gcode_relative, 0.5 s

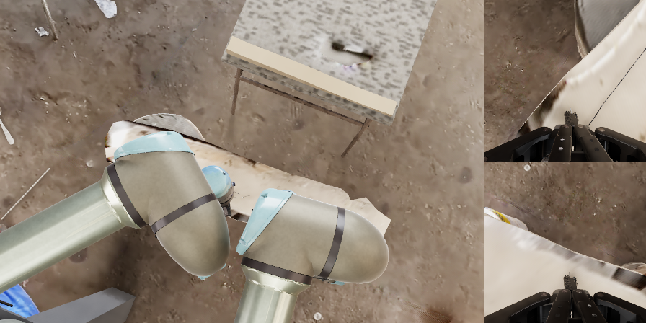R 470 -93 412, -2 3 -100, -44 90 4, 0. L 463 55 410, 0 -6 -100, 82 58 -4, 1. Camera 362 -41 1922, 14 6 -99, 37 -93 0

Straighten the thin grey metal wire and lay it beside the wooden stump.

T1 G91 G1 X-1.1 Y-4.1 Z6.8 A-0.5 B-0.1 C18.5 S0.0
T2 G91 G1 X0.8 Y4.4 Z8.0 A1.1 B-0.2 C-9.5 S0.0
